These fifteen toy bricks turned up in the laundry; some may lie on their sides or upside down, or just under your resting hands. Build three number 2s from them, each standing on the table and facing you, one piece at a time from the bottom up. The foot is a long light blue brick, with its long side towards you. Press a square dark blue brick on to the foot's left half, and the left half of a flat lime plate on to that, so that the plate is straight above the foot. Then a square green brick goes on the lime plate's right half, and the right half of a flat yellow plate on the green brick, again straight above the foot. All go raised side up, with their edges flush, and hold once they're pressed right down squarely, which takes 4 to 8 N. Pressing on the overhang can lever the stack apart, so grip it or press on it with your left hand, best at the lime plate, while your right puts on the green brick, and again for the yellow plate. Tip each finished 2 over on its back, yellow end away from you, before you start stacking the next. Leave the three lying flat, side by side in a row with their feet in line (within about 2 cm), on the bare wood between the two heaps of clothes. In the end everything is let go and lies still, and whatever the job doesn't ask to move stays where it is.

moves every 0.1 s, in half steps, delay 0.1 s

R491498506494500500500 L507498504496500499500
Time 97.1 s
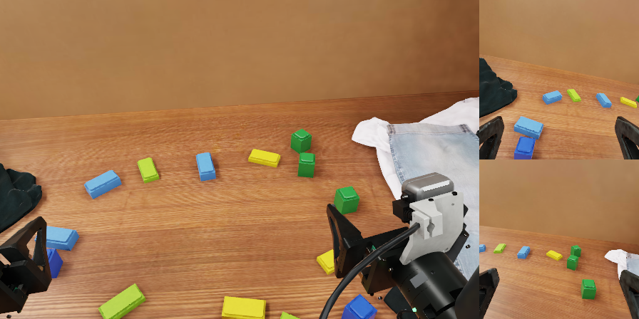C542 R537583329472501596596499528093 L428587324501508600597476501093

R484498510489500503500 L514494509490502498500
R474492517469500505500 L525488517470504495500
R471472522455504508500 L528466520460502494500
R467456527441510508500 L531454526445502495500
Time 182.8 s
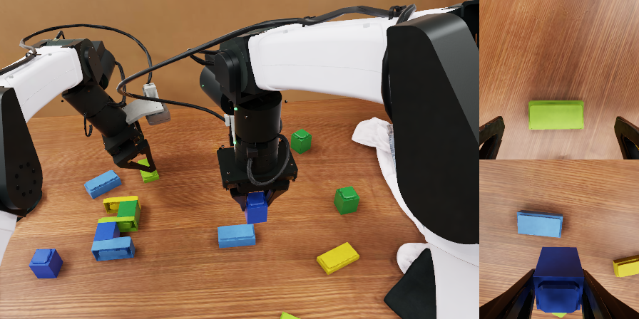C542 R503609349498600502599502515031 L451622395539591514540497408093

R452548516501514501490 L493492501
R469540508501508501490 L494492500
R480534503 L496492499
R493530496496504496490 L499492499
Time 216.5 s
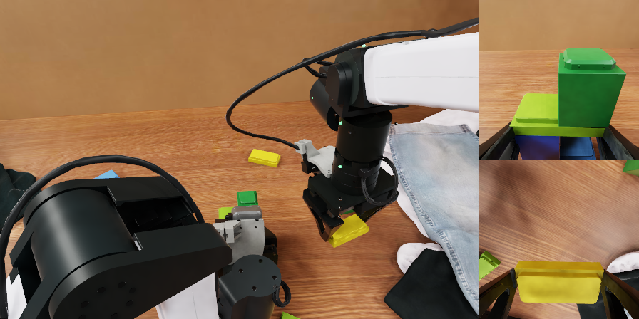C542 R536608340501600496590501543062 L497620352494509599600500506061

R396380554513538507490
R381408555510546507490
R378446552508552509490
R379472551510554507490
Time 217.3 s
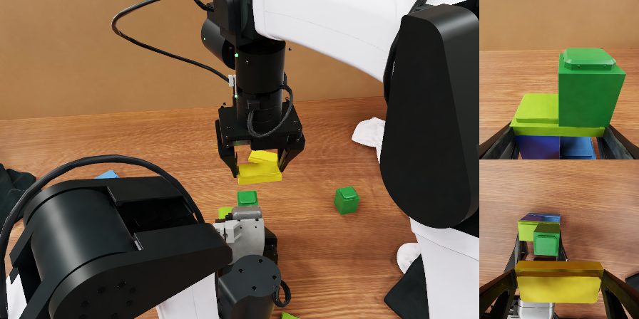C542 R504594353498600502599502510062 L497620352494509599600500506061

R465544495499506501490
R476540490
R483516491
R486498494
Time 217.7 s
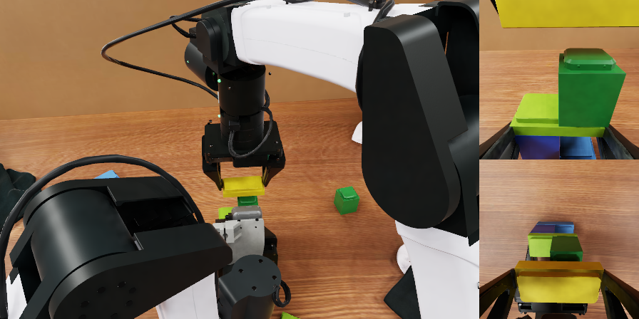C542 R500602353498600502600502506062 L497620352494509599600500506061

R487492496
R486492497
R486492497
R486492497
R489492497
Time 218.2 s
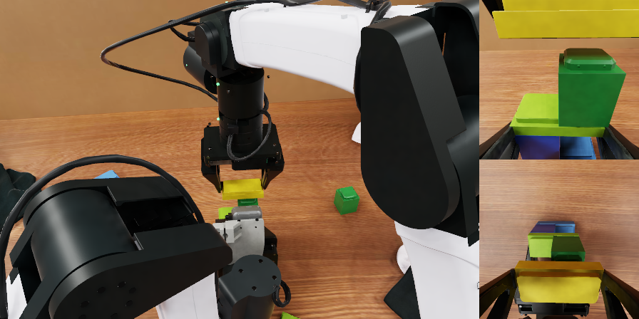C542 R499603353498600501600502506061 L497620352494509599600500506061

R492492500
R494492500
R496492501
R496492501
R497492503
R497492503
R497492503
R497492503
R497492503
R497492503
R499494501
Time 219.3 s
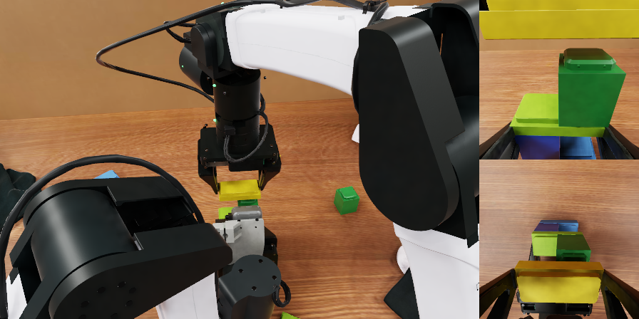C542 R498603352498600502600502507061 L497620352494509599600500506061

R499496501
hold
R500496500
R500496500
hold
R500496500
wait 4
R499500499499500499490
R497502500
R496506499
R499512496
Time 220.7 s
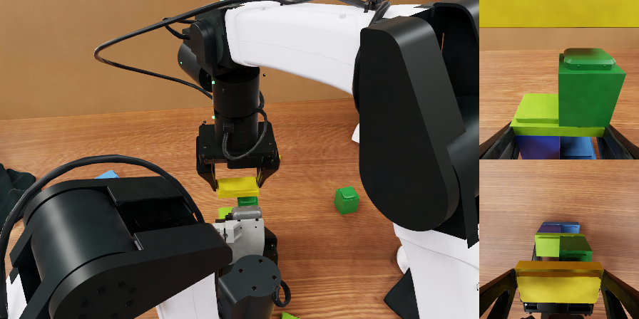C542 R498602353497600503600503507061 L497620352494509599600500506061

R500514494
R501516496496502496490
R501516496
R501516496
R503516497
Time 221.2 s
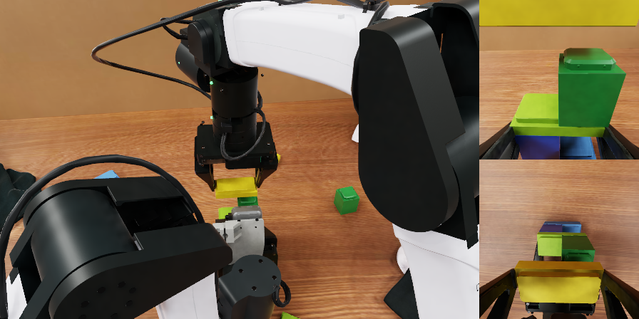C542 R497602353497600503600503507061 L497620352494509599600500506061

R503516497
R503516497
R503514497
R503514497
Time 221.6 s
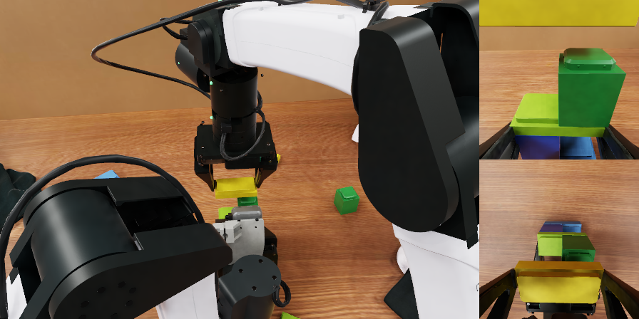C542 R497602352497600503600503506061 L497620352494509599600500506061

R503514497
R503512497
R503510497
R503506497
R503504497
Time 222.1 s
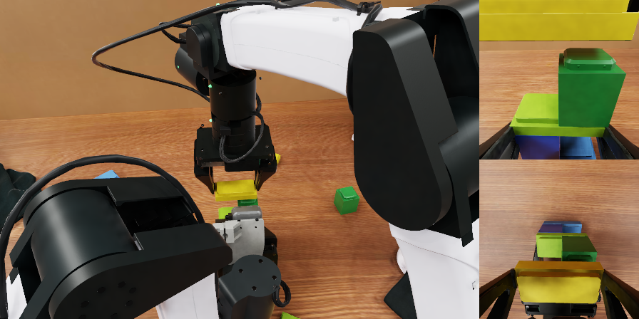C542 R497603352498600502600502506061 L497620352494509599600500506061

R503504497
R503504497
R504504499
R504504499
R504504499
R503502497
R501502499
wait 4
R500506500497498500490
R500510500
R500512500
R501510499497498500490
R500510500497498500490
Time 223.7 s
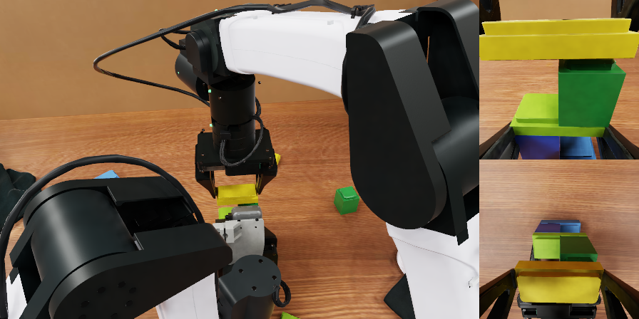C542 R498605352499600500600501506061 L497620352494509599600500506061

R499510501497498500490
R499514501496498499490
R499518501
R499522501494498497490
R500528500493498496490
R499528501493498499490
R499526501493498499490
R500532500494498500490
R500538500494498500490
R500538500493498501490
R501538499492498500490
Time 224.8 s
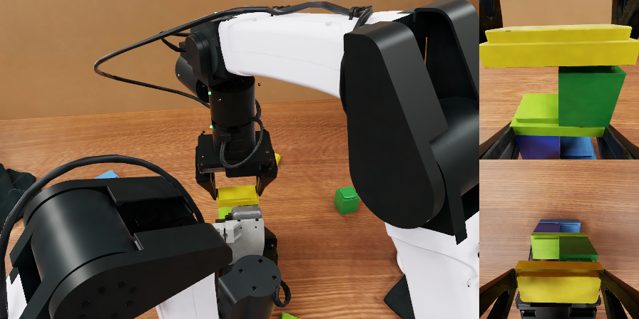C542 R498605352499600500600501506061 L497620352494509599600500506061

R500538497492498500490
R500538497492498500490
R500538497492498500490
R500538497492498500490
R500538497492498500490
R500538497492498500490
R500538497492498500490
R500538497492498500490
R500538497492498500490
R500538497492498500490
R500538497492498500490
R500478500504498504490
R500418500515500510490
R500412503515500513490
R497406508518498516490
R490432518515498516490
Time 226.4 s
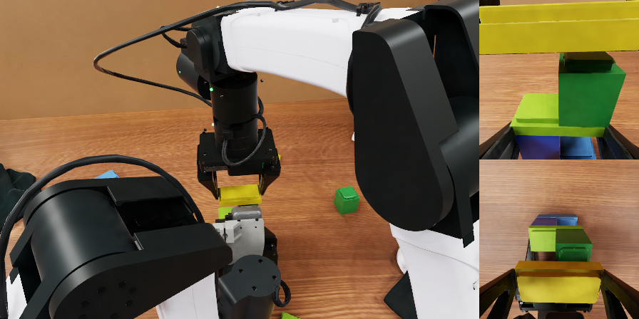C542 R499602351499600500600501506061 L497620352494509599600500506061

R491464517510498513490
R491488514503498509490
R493502510499498507490
R491508508499496507490
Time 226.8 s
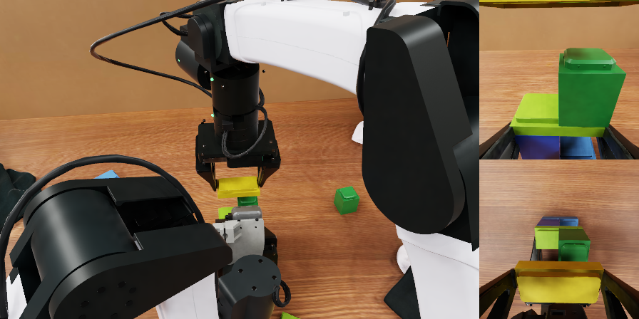C542 R498600351498600502600502506061 L497620352494509599600500506061

R491514508497496506490
R491508508499498507490
R494504506500498506490
R494498506500498506490
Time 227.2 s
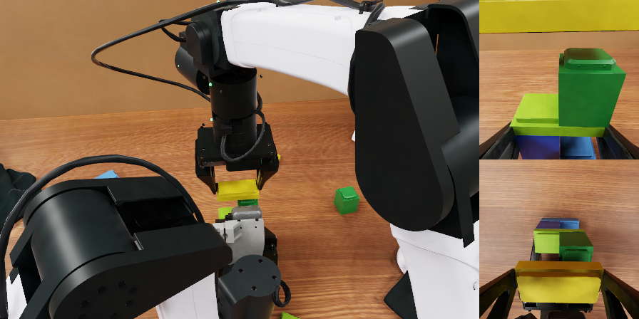C542 R498602352499600501600501507061 L497620352494509599600500506061

R496496504500498506490
R496496504500498506490
R496496504500498506490
R496496504
R497496506
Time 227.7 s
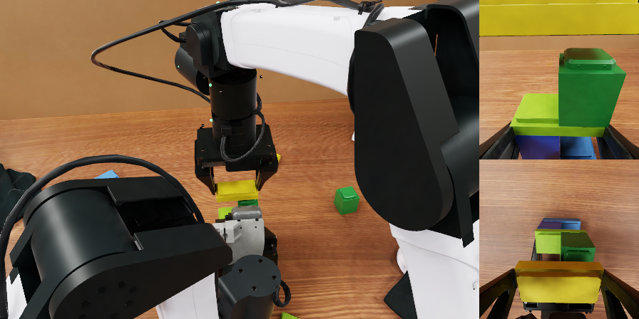C542 R497602352498600501600502508061 L497620352494509599600500506061

R500496506
R500496506
R499496504
R499496504
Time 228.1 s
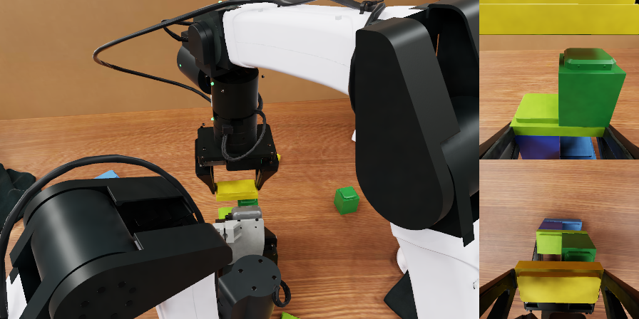C542 R497602352497600500600503508061 L497620352494509599600500506061

R497496503
R500500503
R500502503500502500490
R501506501
R503508500497504500490
R503508500
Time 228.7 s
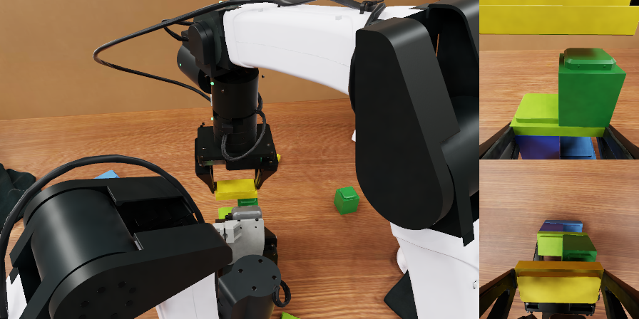C542 R497602352496600501600504508061 L497620352494509599600500506061

R503508497
R503508497
R501508496
R503508494
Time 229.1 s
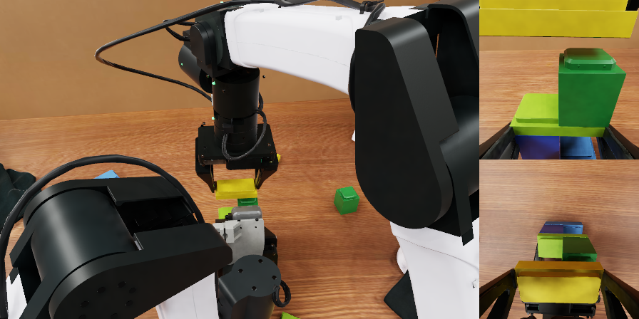C542 R497603353495600501600504508061 L497620352494509599600500506061

R503508494
R503508494
R503508494
R504508496
R504506496
R503504497
hold
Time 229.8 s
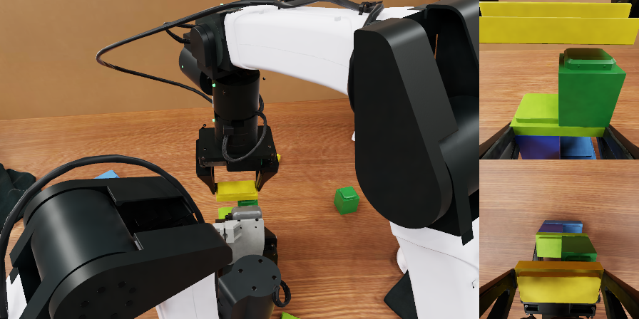C542 R497603352496600500600504507061 L497620352494509599600500506061

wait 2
R501506499499500499490
R501510499497500497490
R501512499
R500510500
R500508500497500497490
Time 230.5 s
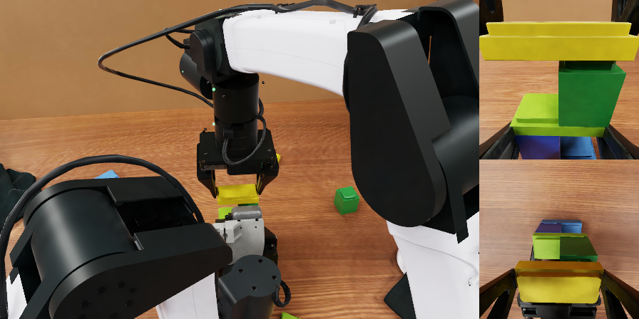C542 R498605352497600498600503506061 L497620352494509599600500506061

R500508500
R500514500497500497490
R500518500496500496490
R499524499493500496490
R499528499492500494490
R499528499493500496490
R500528500493500496490
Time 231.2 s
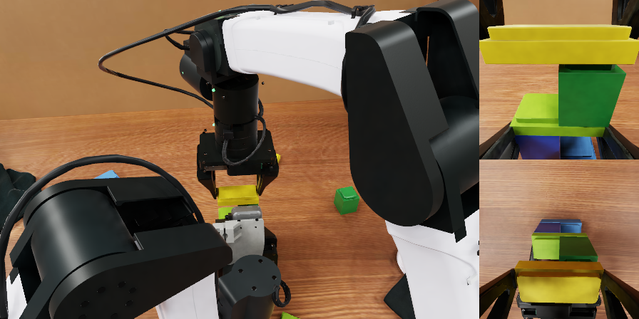C542 R498605352497600498600503506061 L497620352494509599600500506061

R501534499493500496490
R501540499493500496490
R500540497493500496490
R500540497493498496490
R501540496492498494490
R501538496492498494490
R501530493493498496490
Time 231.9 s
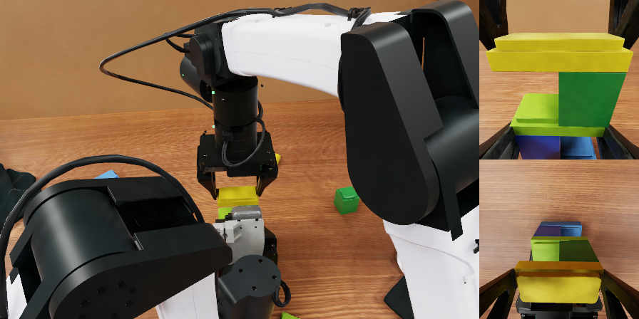C542 R498606353497600498600503506061 L497620352494509599600500506061

R501530493493498496490
R501530493493498496490
R501530493493498496490
R501530493493498496490
R501530493493498496490
R501530493493498496490
R501530493493498496490
R501530493493498496490
R501530493493498496490
R500512497497500497514
R500496500500500500510
R500494500500500500516
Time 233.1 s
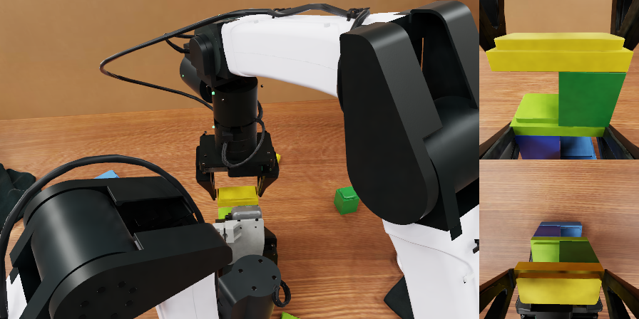C542 R498607353498600497600502506068 L497620352494509599600500506061

R499488501501500501509
R499488501501500501505
R499488501
R500488503
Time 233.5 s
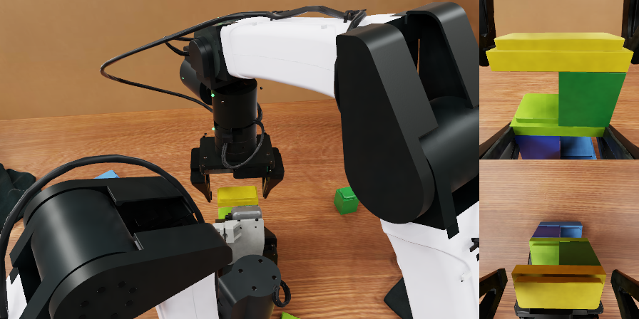C542 R498608352498600497600502505080 L497620352494509599600500506061

R500488503
R496452507513500507514
R494414508521500513514
R494406508522500514507
R494402508522500514500
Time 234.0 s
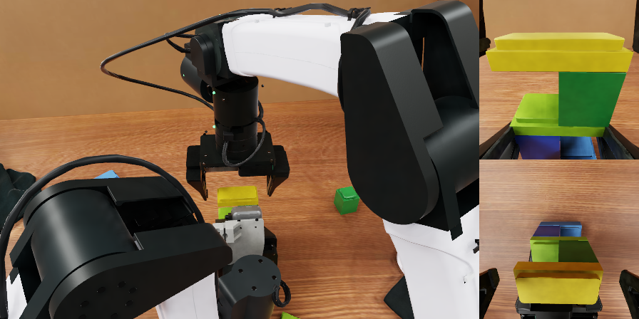C542 R498605353497600499600503505093 L497620352494509599600500506061

R494422508515500510500
R496444504508500506500
R504422507507496501500
R513396513507494499500
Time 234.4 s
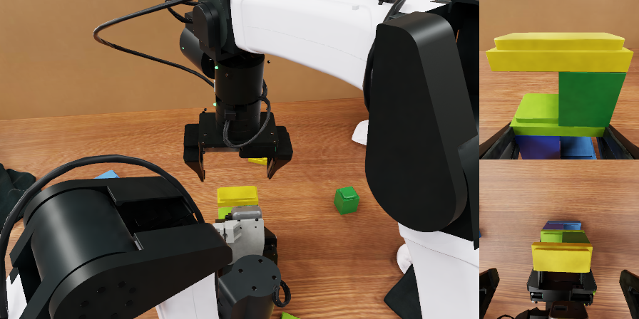C542 R498596352494600503600506505093 L497620352494509599600500506061

R535374530520486503500 L507462504506500492490
R560378539528478503500 L513426507510500485490
R594418548530470496500 L510398507511500483490
R613444555531462492500 L508372506513500479490
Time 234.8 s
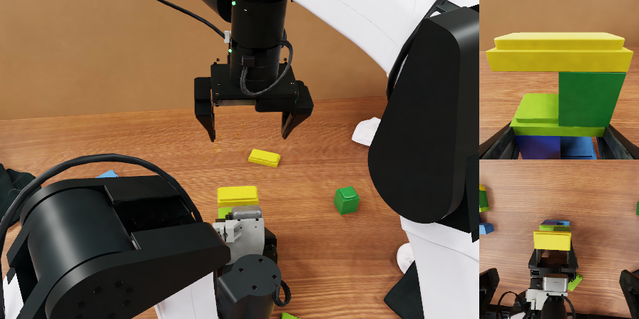C542 R505579356492599508599507509093 L497620351494510599600502506061

R607466552526464492500 L506374506509502483490
R594482542516468490500 L501388507504502490490
R563494525507474490500 L493404507492508497490
R538498516501480493500 L486410511482510498490
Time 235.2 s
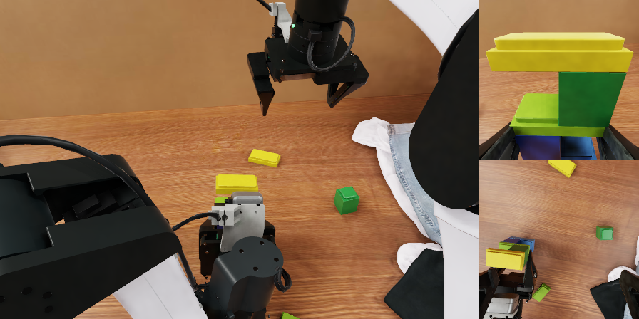C542 R522575365493598516598504520093 L496614350495516599599512503061

R517498509500484494500 L487396521476510490490
R506498506501490496500 L495384530475510480490
R500496506503492497500 L504388533471508473490
R499494504503494497500 L511388537468504467490
